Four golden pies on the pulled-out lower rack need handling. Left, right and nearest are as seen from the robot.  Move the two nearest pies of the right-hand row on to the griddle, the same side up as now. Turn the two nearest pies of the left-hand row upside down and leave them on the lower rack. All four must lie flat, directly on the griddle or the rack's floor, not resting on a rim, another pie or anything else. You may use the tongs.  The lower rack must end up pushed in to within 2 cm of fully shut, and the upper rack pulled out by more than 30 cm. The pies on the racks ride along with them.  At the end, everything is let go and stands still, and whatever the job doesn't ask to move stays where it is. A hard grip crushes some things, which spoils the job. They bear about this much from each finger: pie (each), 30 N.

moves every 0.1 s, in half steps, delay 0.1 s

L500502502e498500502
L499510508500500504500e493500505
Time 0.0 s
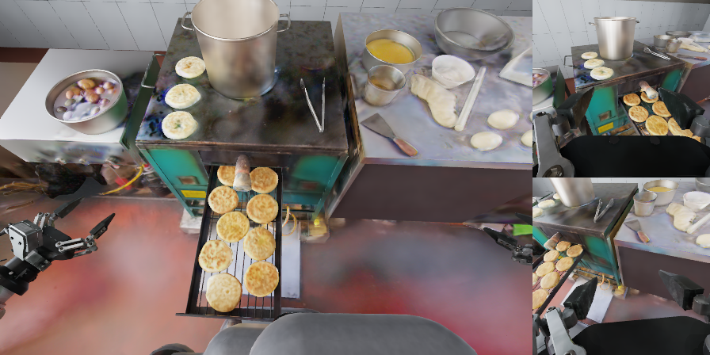C562 R629633298470560574593500537089e622590156 L410630305542526587590500456088e409635160

L500522518499502510500e487500511
L503532529500504516500e480500518
L506540537500504520500e475500521
L509548541501506524500e471498527
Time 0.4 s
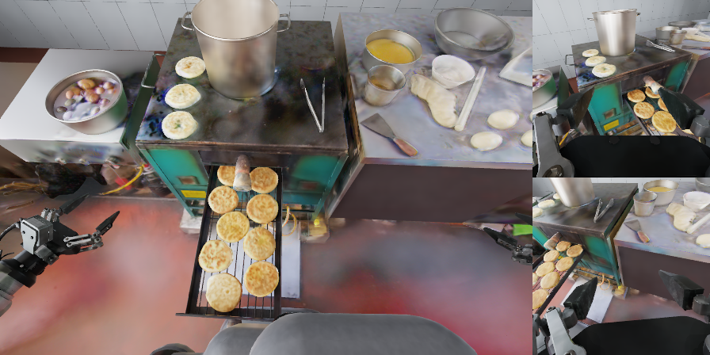C562 R629633298470560574593500537089e622590156 L409636311540531586589510455088e406635163

L517554548503510529500e466498532
L520558553502512532500e463498538
L528558556504514535500e461496544
L536558556506518537500e460494548
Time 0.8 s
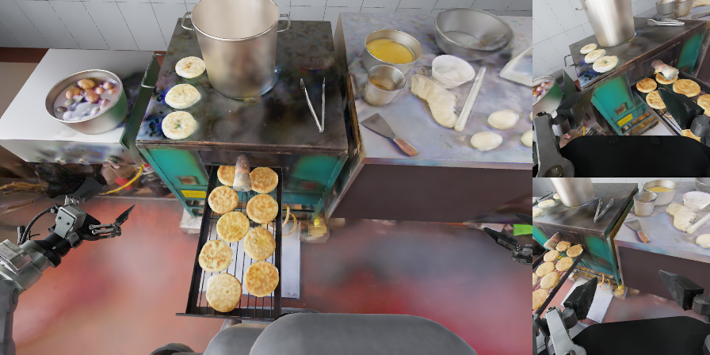C562 R629633298470560574593500537089e622590156 L412648321537538584580532450088e399634170

L548560556507522541500e458492552
L558556555511526542500e457490555
L573554551513532542500e459490560
L584554544515536544500e460488566
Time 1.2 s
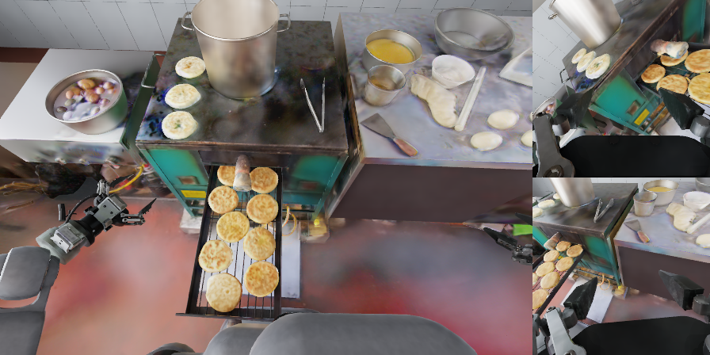C562 R629633298470560574593500537089e622590156 L421659332539544581556558441088e391632181

L598552538517542542500e462486568
L610552525517546540500e464484570
L617554512517550540500e467482573
L625556496518554538500e471478573
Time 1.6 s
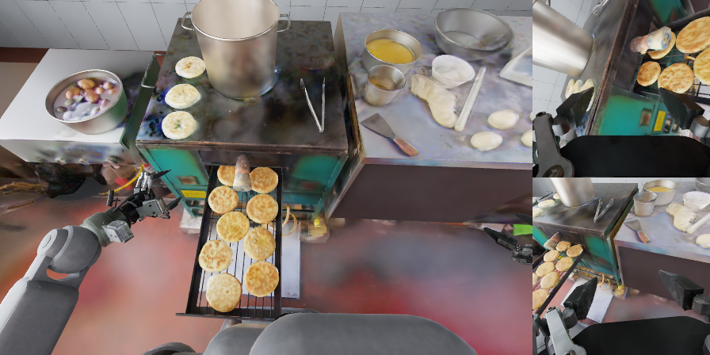C562 R629633298470560574593500537089e622590156 L442670338549547573515578440088e384629195

L629558479518558534500e473476575
L627562460516560532500e477476574
L622568442513562530500e482476572
L613570426511564527500e486474573
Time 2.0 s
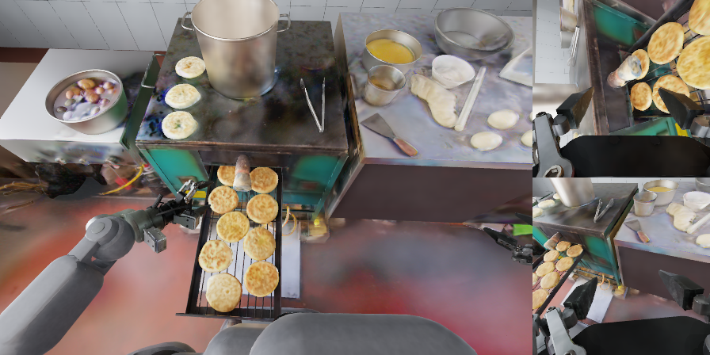C562 R629633298470560574593500537089e622590156 L467682331564553555470584454088e379624210

L598572415509562525500e490474571
L584572403505560525500e492474568
L567572393503560523500e497474564
L551568391502558520500e499476560
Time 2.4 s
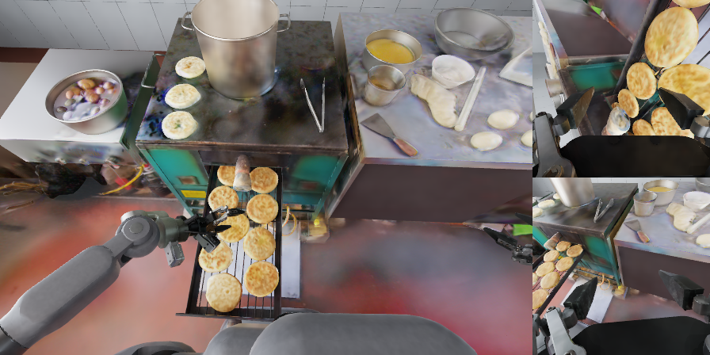C562 R629633298470560574593500537089e622590156 L484697313572563528440577480088e377618223

L534564395498552518500e502478557
L520558398496548518500e504474555
L505552408496544518500e505476547
L497544419496538514500e506480539
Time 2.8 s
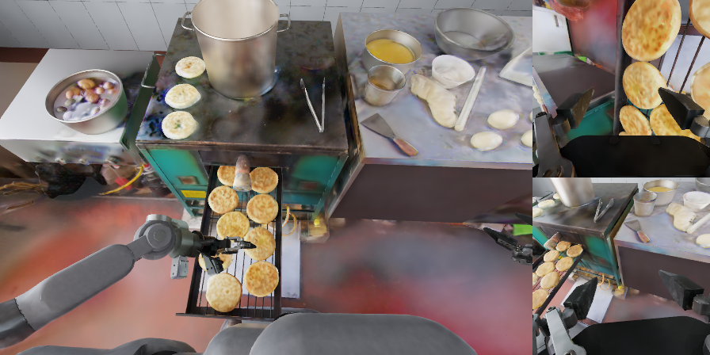C562 R629633298470560574593500537089e622590156 L488709292568573502427568502088e378614233

L494536431497532512500e504484533
L491528443497524510500e505486525
L493518459497518508500e504490519
L495510473498510504500e503494510
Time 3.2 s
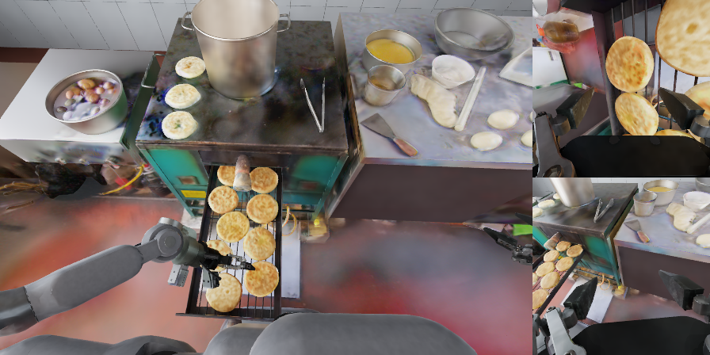C562 R629633298470560574593500537089e622590156 L486715281562577488424563514088e378611238

L497504490e501498506
hold
hold
hold
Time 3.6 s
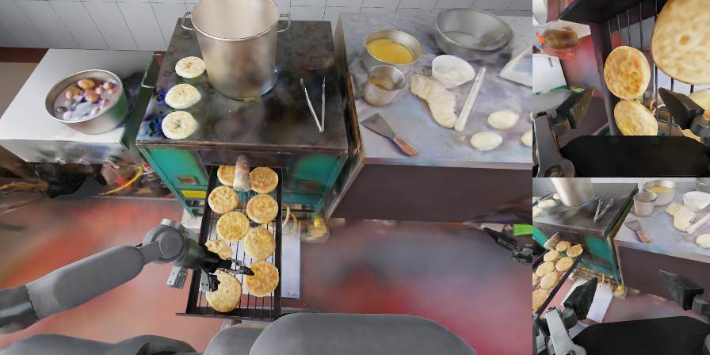C562 R629633298470560574593500537089e622590156 L486715280562578487424563515088e379611239

hold
L498510502500500500494
L496520504500496500494
L492528503498494502488
L492530501498494502488e505486523
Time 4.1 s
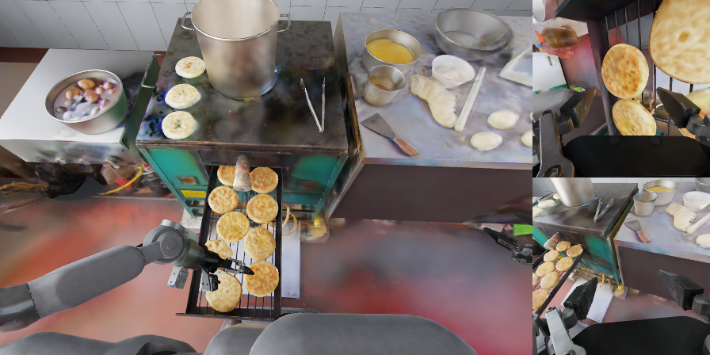C562 R629633298470560574593500537089e622590156 L485718280562578489424563514082e379610241

L490528503500494500488e507482527
L488528503500494500488
L504532500500496502488
L521536496498500502488
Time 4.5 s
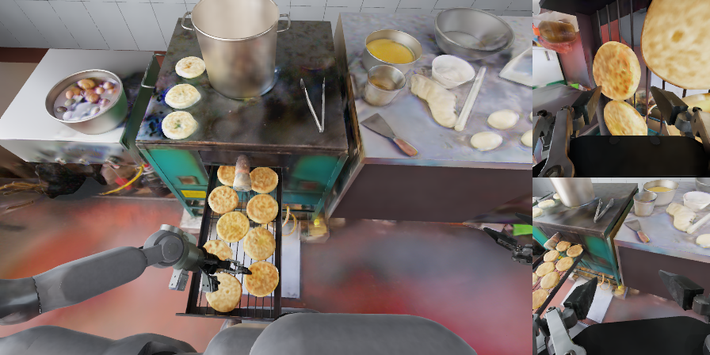C562 R629633298470560574593500537089e622590156 L485724281562578492423563512066e381608247

L531534490498502500488
L531534494498500500489
L523524493498500500492e520500553
L513516495
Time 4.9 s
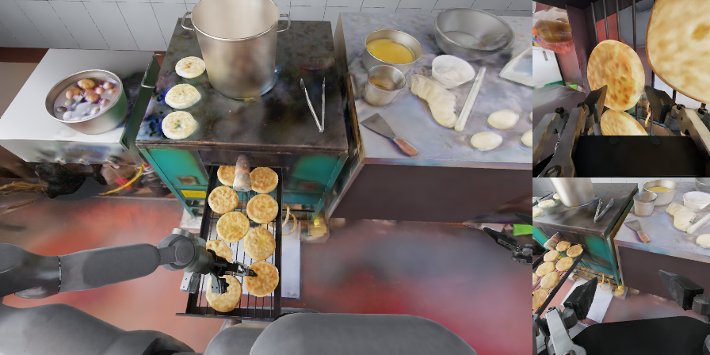C562 R629633298470560574593500537089e622590156 L491730280562578490423563512052e384607258

L504502496498500498500
L500490496497498494500
L502472500497498488500
L504460502498498484500
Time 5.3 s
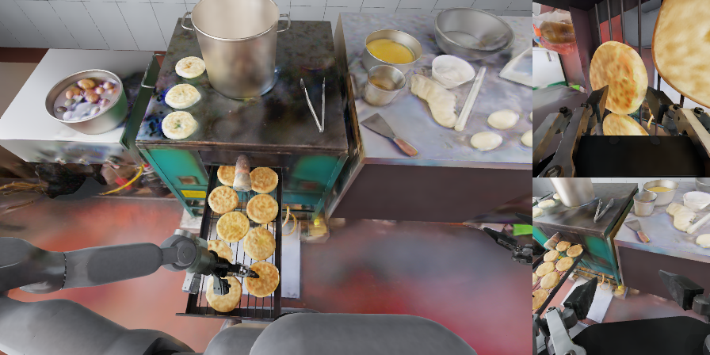C562 R629633298470560574593500537089e622590156 L492728279566575489426567511051e385607259

L514456504498498482500
L522456503498500480500
L524468499498500482494
L524478501498498482494e506496515
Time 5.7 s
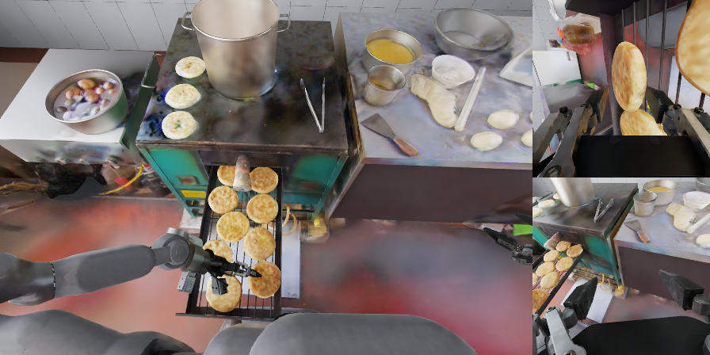C562 R629633298470560574593500537089e622590156 L496719279575565488436576510049e383607255

L518494500498498486488e511496527
L508508497497500494488
L500514498498500498488
L496512500500500498488
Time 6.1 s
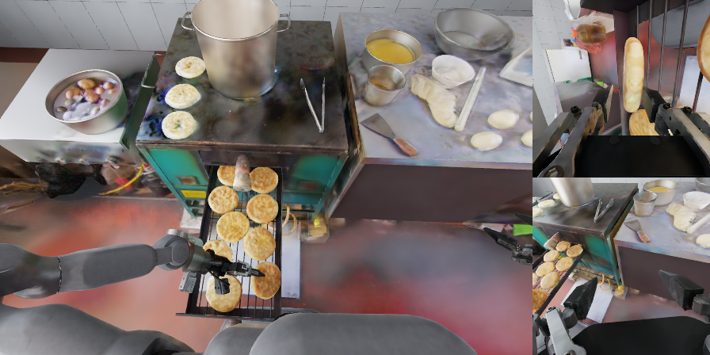C562 R629633298470560574593500537089e622590156 L499719278580559487441581508036e384607258

L496504502500500500488
L498498502500500500488
L494474501500484500488
L486454500500468500488
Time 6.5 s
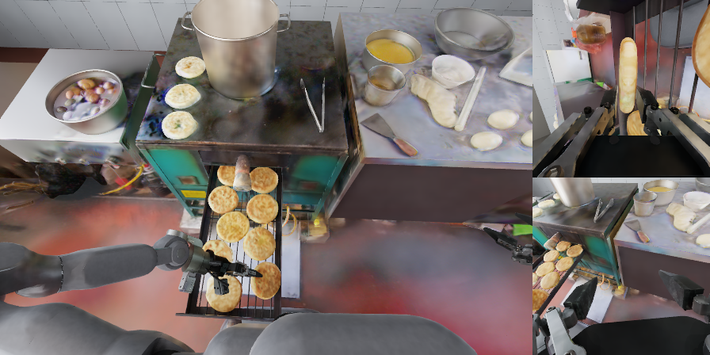C562 R629633298470560574593500537089e622590156 L497719279579560491440580507021e383612247

L485422494500460496489
L486400496501460494490
L501418506505472493491e536620277
L503450510507488495492e524540412
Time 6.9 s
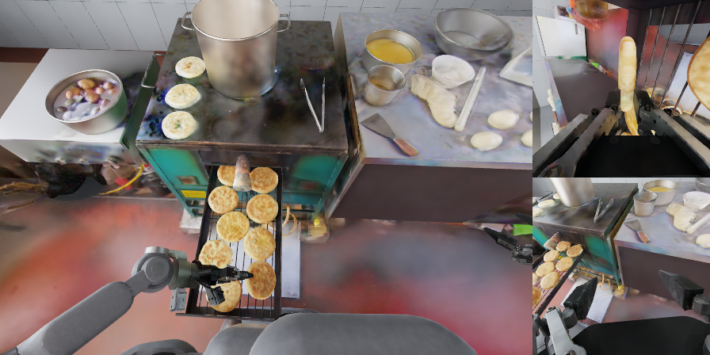C562 R629633298470560574593500537089e622590156 L493706278580559509441581492016e380627209

L500488502502498500495
L500496500500500500495
L502496500500500498504
L502496500
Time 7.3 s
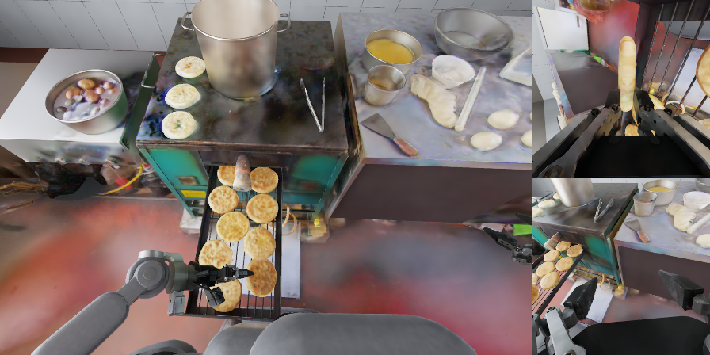C562 R629633298470560574593500537089e622590156 L493704278580559510441581492016e382631201

hold
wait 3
L492464531500492498500
L483428560502486496500
L476418584506484497500
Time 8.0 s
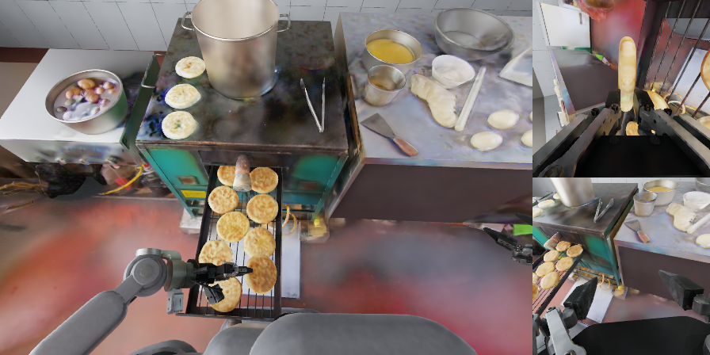C562 R629633298470560574593500537089e622590156 L492698284581558514443582488016e382630201

L474424586506482499500e489472525
L471434593504482498500e485468539
L471438593504484498500
L470452585504486500500
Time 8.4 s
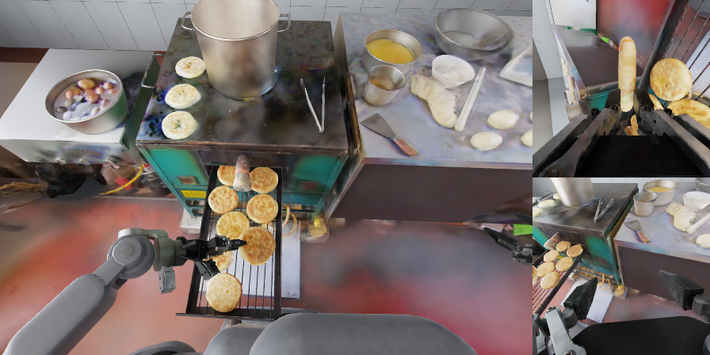C562 R629633298470560574593500537089e622590156 L487683301580555525448583483016e380627205

L475460574504488500500
L480466568502488498500
L487476545502492498500
L485478545502494500500
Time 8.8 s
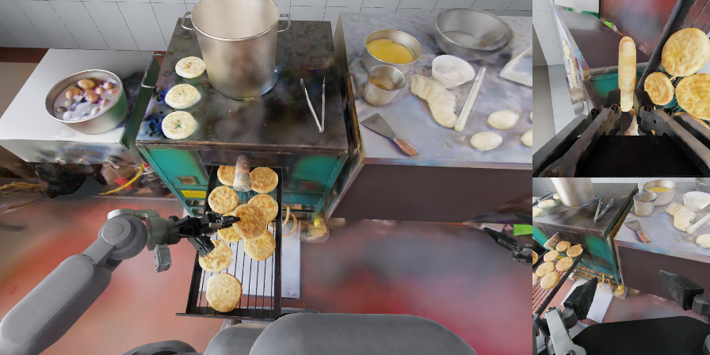C562 R629633298470560574593500537089e622590156 L483676314578554532450584480016e379624212

L483474556502492498500
L478468572504488498500
L485480547502492500500
L485480547502492500500
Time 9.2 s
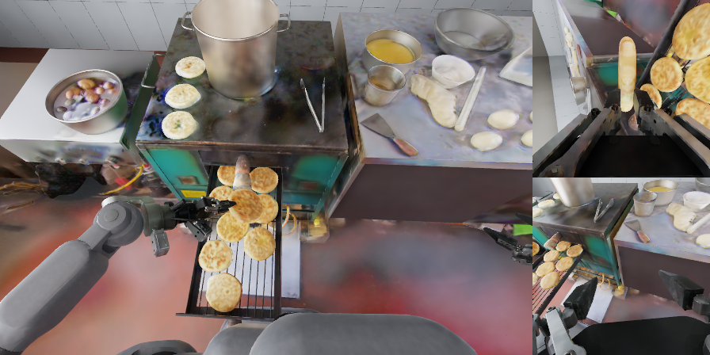C562 R629633298470560574593500537089e622590156 L480672324576552537452585478016e378622217

L483476558502490498500
L478470572502488498500
L487480547502494498500
L484482549502494500500
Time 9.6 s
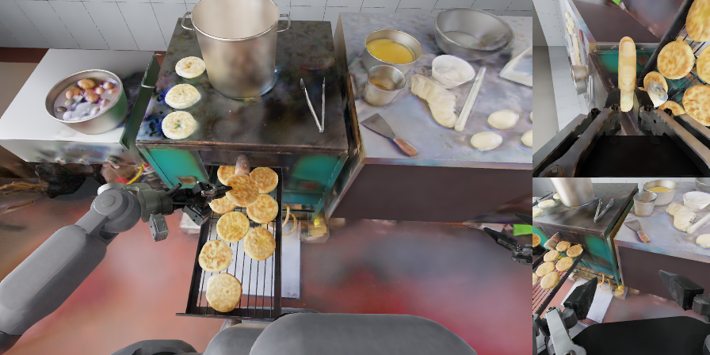C562 R629633298470560574593500537089e622590156 L477667335575551543455586476016e377619223

L481482558502490498500
L478476572502488498500
L484484549502492500500
L486482551502492500500
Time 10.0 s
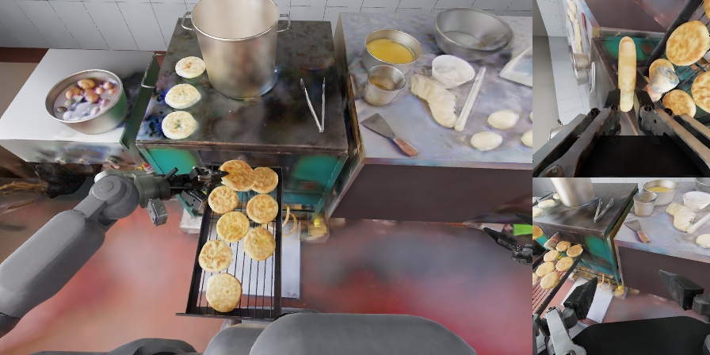C562 R629633298470560574593500537089e622590156 L474664344573550547458587474016e377616229

L483482560502490498500
L486484549502492498500
L485490543502494498500
L486490549502494498500
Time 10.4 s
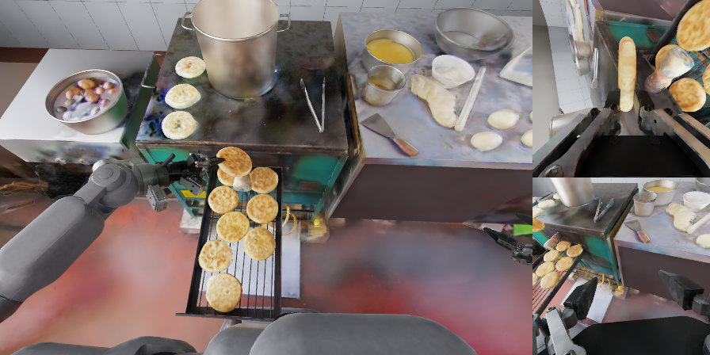C562 R629633298470560574593500537089e622590156 L471661355571548552460588473017e378612235

L481490558500490500500
L481490556500490500500
L483490556502492498500
L483492558502492498500
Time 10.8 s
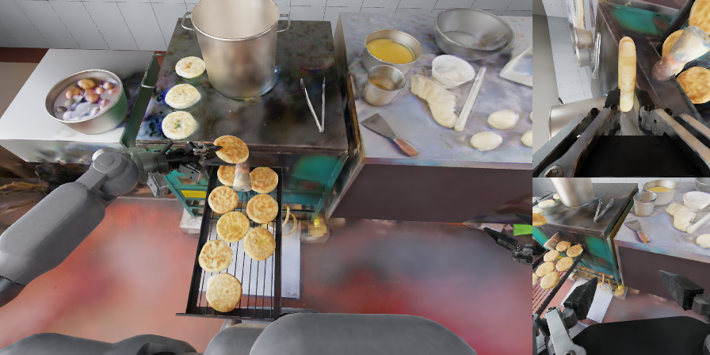C562 R629633298470560574593500537089e622590156 L468659365568547556463588471017e379609241

L481494558502490500500
L481494558502490498500
L483496556500490498500
L481500558500490498500
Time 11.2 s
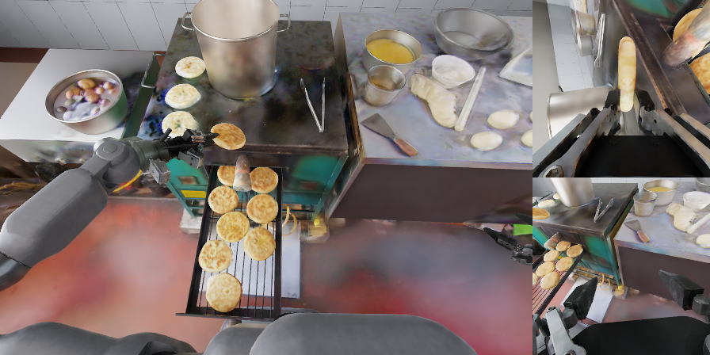C562 R629633298470560574593500537089e622590156 L464658377565546561466589469017e381606248

L483500558502492498500
L481502558502492500500
L481506558502490500500
L483506558502490498500
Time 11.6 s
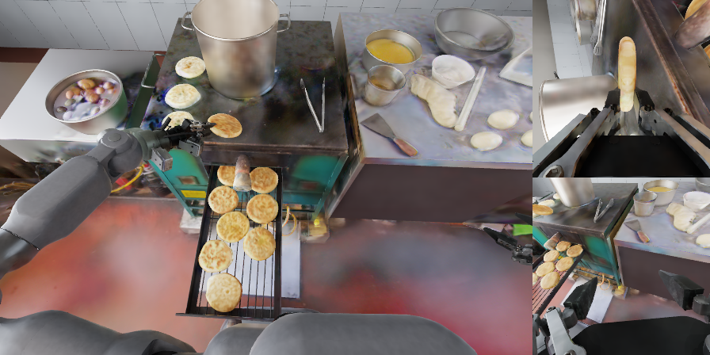C562 R629633298470560574593500537089e622590156 L461658386562545565469589468017e383604255

L484514554500492498500
L481518556500492498500
L482524554502490498500
L484530551502490500500
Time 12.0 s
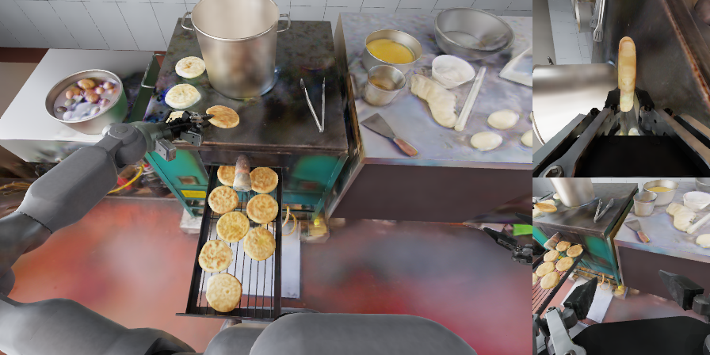C562 R629633298470560574593500537089e622590156 L458662399558543570473590467017e387604262

L493536527
L497538510
L498526502500500500514
L500512502500500500514
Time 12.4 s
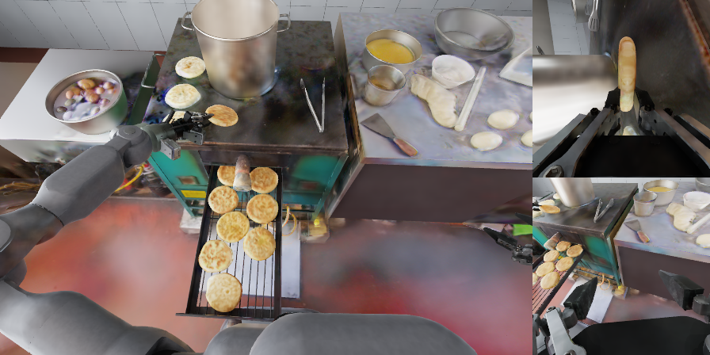C562 R629633298470560574593500537089e622590156 L456668402556543571474590466019e388605266

L500498500498500502526
L497500494495500506519
L492504485493502505517
L486514478493502505509
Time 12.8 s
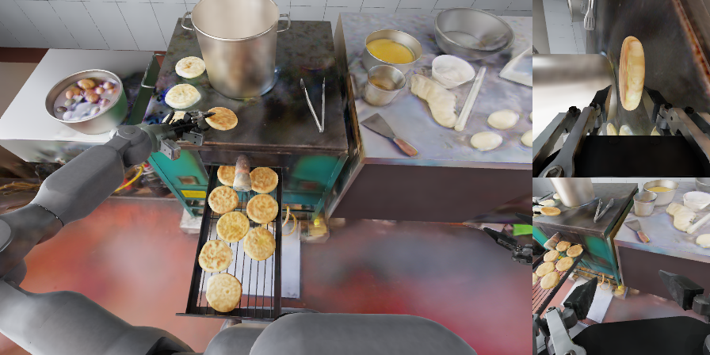C562 R629633298470560574593500537089e622590156 L456668401556546569472589464045e388605265

L479520475493500507505
L481518474493500507500
L485512476
L483510476
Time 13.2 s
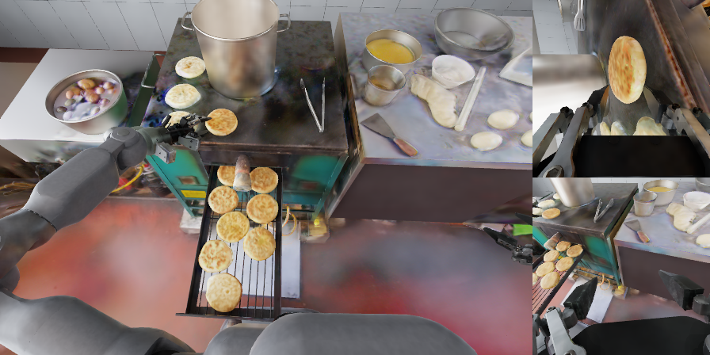C562 R629633298470560574593500537089e622590156 L452671396554550568469586460050e386605262

L481488474
L479464471
L486434478
L492420483
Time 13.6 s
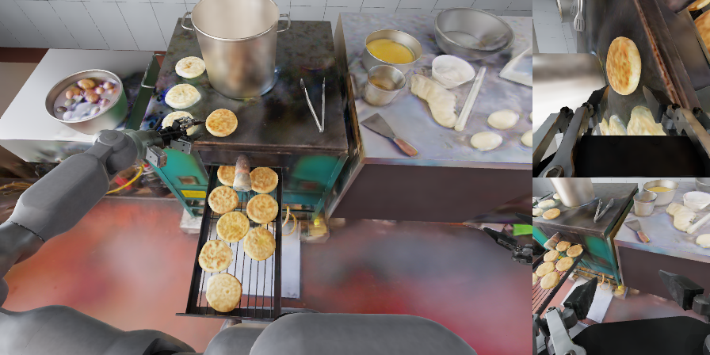C562 R629633298470560574593500537089e622590156 L447666391553551567469586459050e383605254

L492406465
L487402440
L488400428
L494398429
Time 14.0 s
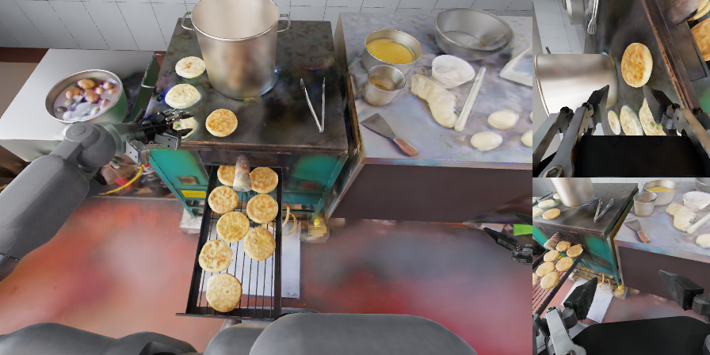C562 R629633298470560574593500537089e622590156 L444648381553552567469586459050e380606244

L499434460
L503472488
L504502496
L502504498
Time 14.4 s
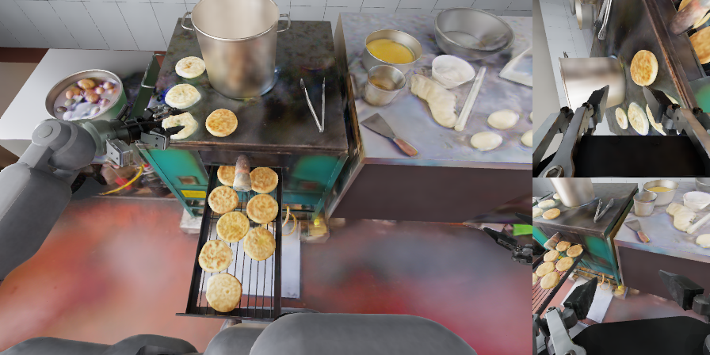C562 R629633298470560574593500537089e622590156 L444639376554550568469586460050e379608237

hold
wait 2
L504516496500502502500e500500500
L519550488499508510500e500500504
L540596470496518518500e501500508
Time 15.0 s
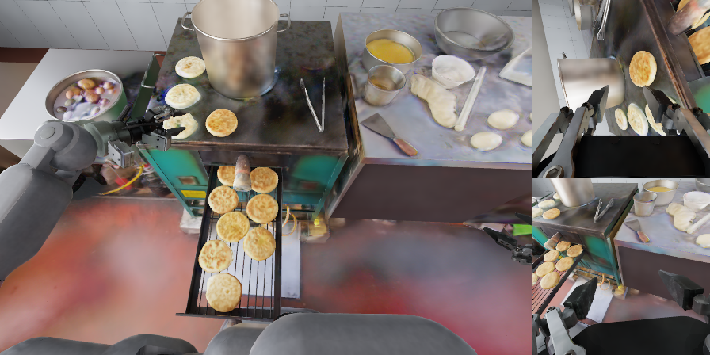C562 R629633298470560574593500537089e622590156 L444643375553552567466586461050e379608238

L561640447493528523500e502500514
L576674418491536527500e502500518
L588690387487546529500e504502521
L595694356483552524500e505502525
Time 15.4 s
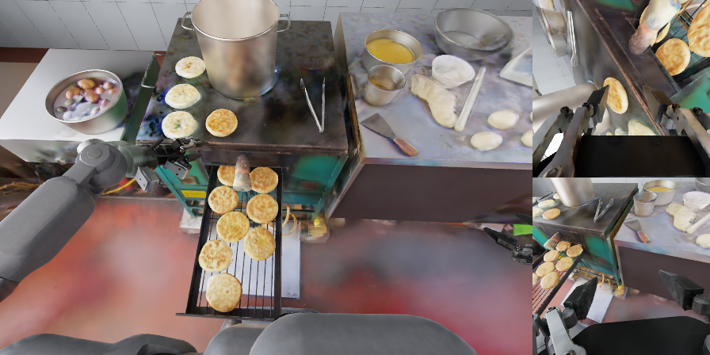C562 R629633298470560574593500537089e622590156 L458675360557565551441575469050e379609240

L592682331482554520500e505504525
L584666312480554516500e503506523
L574634311479552510500e504506521
L560604326479546504500e504506519
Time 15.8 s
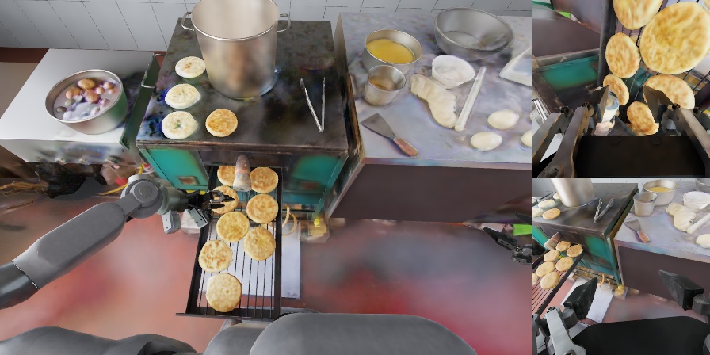C562 R629633298470560574593500537089e622590156 L474707326561577520424564487050e380609244

L542570362484534502500e502506514
L524540412490520501500e501502508
L512514463496508500500e502500504
L503504490
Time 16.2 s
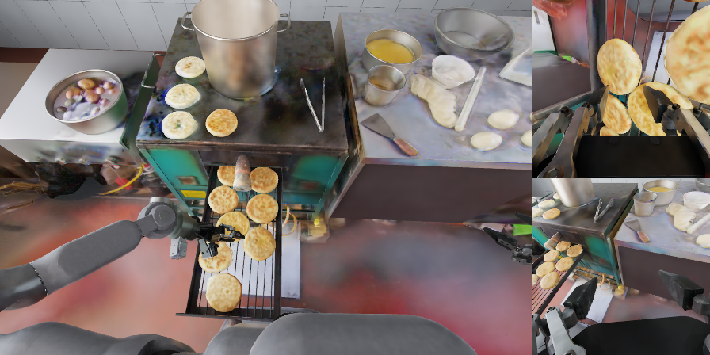C562 R629633298470560574593500537089e622590156 L479717307563578504422563495050e380610247

hold
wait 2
L511526495500494500500
L519552494500488500500
L526554487498492500500
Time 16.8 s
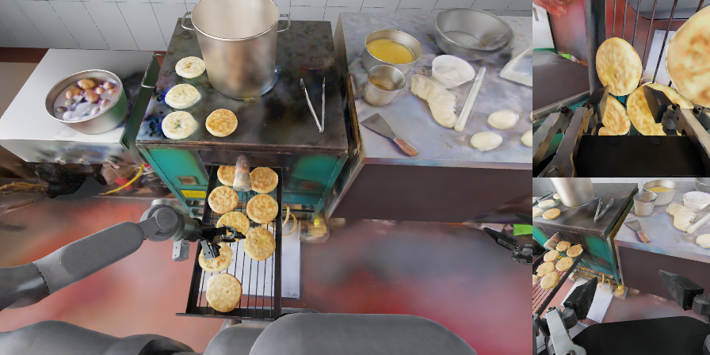C562 R629633298470560574593500537089e622590156 L481721308562578507423563492050e381611250

L529542491
L534524500
L538512504
L534512506
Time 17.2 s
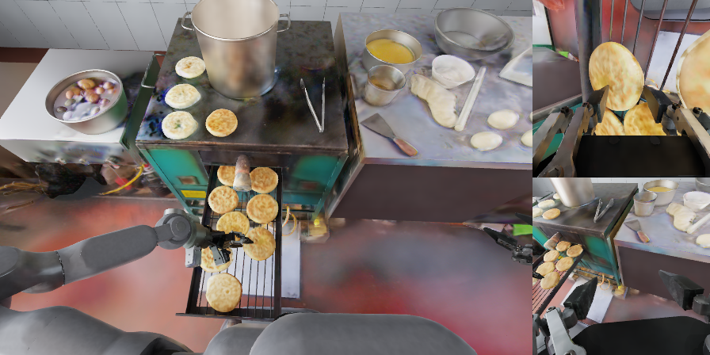C562 R629633298470560574593500537089e622590156 L488727307562578507423563490050e384611258

L528520503
L518520502e516502536
L512514503
L504500502500500498500
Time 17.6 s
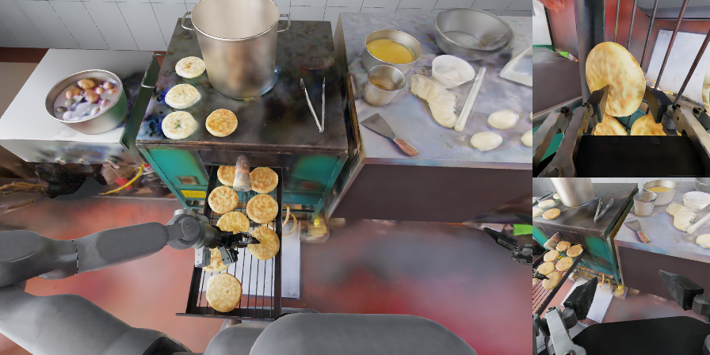C562 R629633298470560574593500537089e622590156 L492730307562578507423563491050e387612264

L500488504501500494500
L502472504501500488500
L503460506502498484500
L513454508502498480500
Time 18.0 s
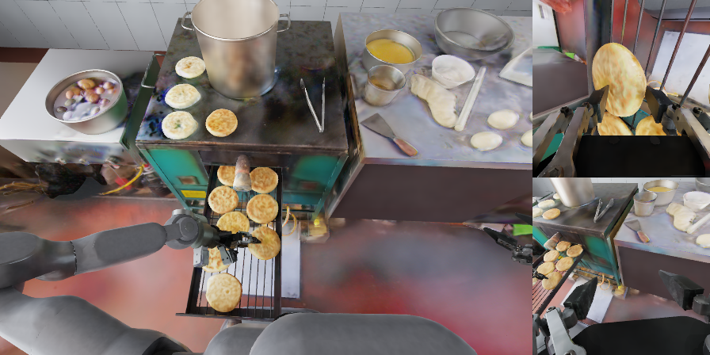C562 R629633298470560574593500537089e622590156 L493726307568573507428568491050e386612262

L523452509505500478500
L527464509504500480494
L527476509502500482494
L517494506502500486488
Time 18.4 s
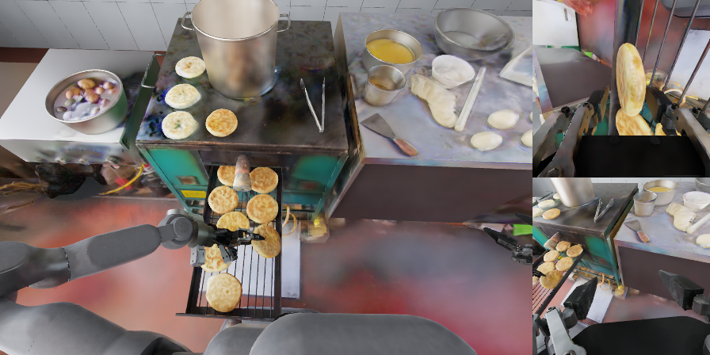C562 R629633298470560574593500537089e622590156 L498718308578562508438578492046e384613259

L511504505503500490488
L502510504500498496488
L498510502500500500488
L498502504500500500488
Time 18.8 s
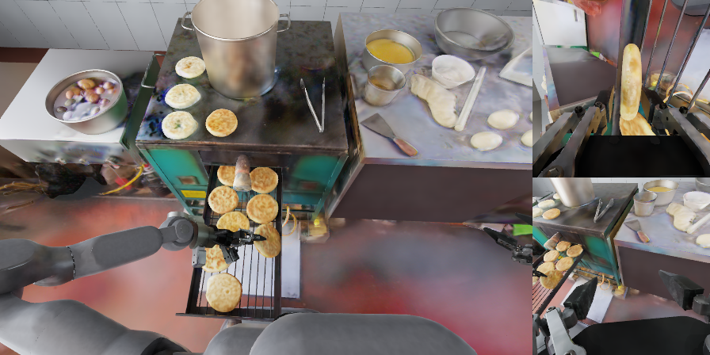C562 R629633298470560574593500537089e622590156 L499720308580559509441581493031e384614260

L498496504500500500488
L492474501500484500488
L484454498502466498488
L483422486500462496488
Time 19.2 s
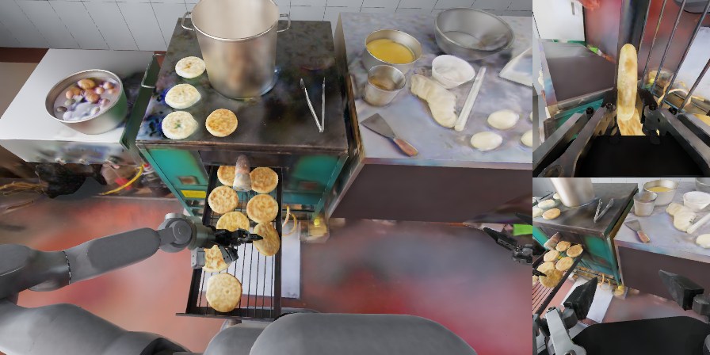C562 R629633298470560574593500537089e622590156 L496716309578560519442580486020e382614251

L486402482500462496489
L499428494502478496490
L511466495502496496494
L504492502502500500494
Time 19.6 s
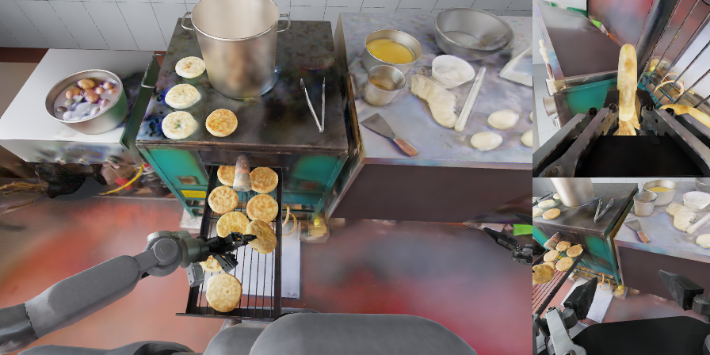C562 R629633298470560574593500537089e622590156 L495705306575559530446580476019e377616232

L500494504502500500494
L502494504502500498504
L499494506
L498498504
